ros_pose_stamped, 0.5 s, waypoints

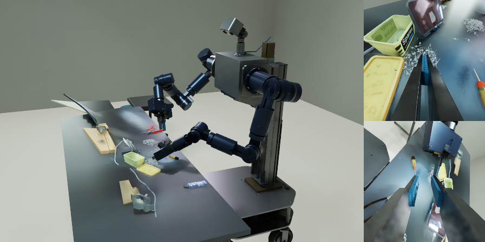R 434 -62 145, 12 70 -70, 79 36 50, 22. L 518 62 33, 47 -66 -59, -81 -58 0, 0. Camera 952 1677 848, -32 -88 -34, -94 34 0
right_pose: {position: {x: 0.4340, y: -0.0621, z: 0.1445}, orientation: {x: -0.428, y: -0.818, z: -0.367, w: 0.118}}
right_gripper: {position: 0.0218}
left_pose: {position: {x: 0.5181, y: 0.0624, z: 0.0331}, orientation: {x: 0.792, y: -0.408, z: 0.405, w: 0.207}}
left_gripper: {position: 0.0000}

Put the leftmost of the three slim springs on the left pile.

right_gripper: {position: 0.0220}
left_pose: {position: {x: 0.5163, y: 0.0642, z: 0.0372}, orientation: {x: 0.792, y: -0.408, z: 0.405, w: 0.207}}
left_gripper: {position: 0.0180}
